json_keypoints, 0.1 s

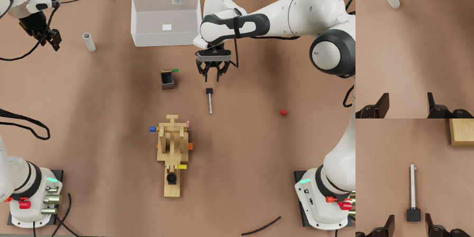R 441 -146 90, -42 -1 -91, -2 100 0, 46. L 428 446 331, 0 -1 -100, -41 -91 1, 54. Camera -239 -15 1154, 42 1 -91, 0 -100 -1
{"right": {"points": [492.3, -145.2, 198.3, 442.1, -178.8, 89.5, 440.8, -112.9, 89.6]}, "left": {"points": [428.7, 447.1, 451.0, 413.1, 412.4, 331.3, 443.6, 480.3, 330.8]}}

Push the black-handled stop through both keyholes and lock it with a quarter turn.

{"right": {"points": [496.3, -141.4, 192.3, 450.0, -176.0, 82.1, 448.6, -109.7, 81.8]}, "left": {"points": [428.7, 447.0, 450.9, 413.2, 412.3, 331.2, 443.6, 480.0, 330.6]}}
